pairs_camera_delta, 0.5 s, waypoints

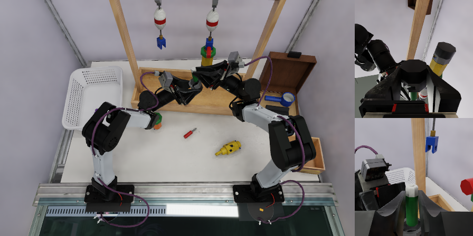R 72 -175 809, -86 -50 -13, 40 -79 46, 18. L 70 -127 885, 86 -49 -14, -32 -73 60, 46. Camera 948, -2 -50 -87

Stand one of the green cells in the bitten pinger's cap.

R: position x=+5 y=+14 z=+22 rotation rx=+0.9 ry=+0.5 rz=-0.3 grip=-14 | L: position x=+0 y=+0 z=+0 rotation rx=+0.0 ry=-0.2 rz=+0.2 grip=-14
